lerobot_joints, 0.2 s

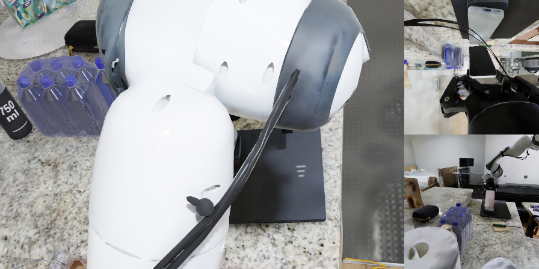R joints -47 27 26 -116 54 101 -138, 545 21 178, 6 94 -35, -100 6 0, 75. Camera -144 -184 789, 69 21 -69, 6 -97 -24
{"j1.pos": -47.0, "j2.pos": 27.0, "j3.pos": 26.4, "j4.pos": -115.6, "j5.pos": 54.3, "j6.pos": 101.5, "j7.pos": -137.8, "grip.pos": 86}

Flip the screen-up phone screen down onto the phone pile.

{"j1.pos": -46.4, "j2.pos": 29.0, "j3.pos": 25.8, "j4.pos": -114.9, "j5.pos": 53.8, "j6.pos": 102.3, "j7.pos": -138.4, "grip.pos": 40}
